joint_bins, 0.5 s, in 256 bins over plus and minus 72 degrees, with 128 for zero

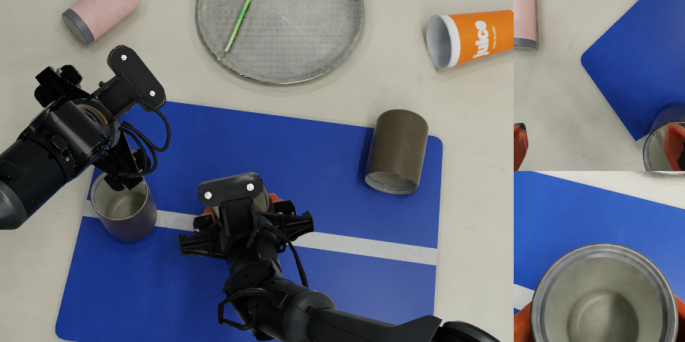R joints 53 110 -56 -78 28 112, 297 13 80, 67 19 -72, 29 -96 2, 75. L joints -30 91 -65 22 50 6, 355 192 176, 47 12 -88, -60 -69 -41, 99. Camera -12 -42 993, 37 4 -93, 11 -99 0

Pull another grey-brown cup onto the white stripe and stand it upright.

128 128 128 128 128 128 154 128 128 128 128 128 128 254
